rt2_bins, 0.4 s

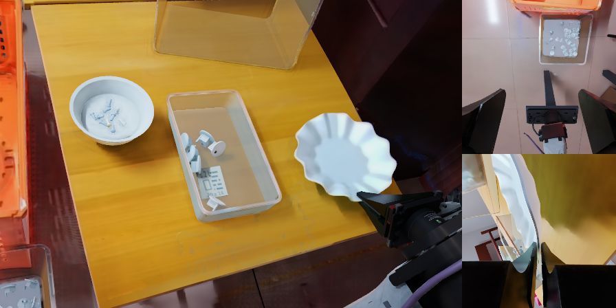R 215 -526 64, 85 -3 -53, -53 -8 -84, 5. L 270 274 310, 47 -1 -88, -1 -100 0, 87. Camera -6 7 704, 43 -40 -81, -30 -91 29

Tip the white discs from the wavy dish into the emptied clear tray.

0 128 117 106 133 125 125 255 128 128 128 128 128 128 0
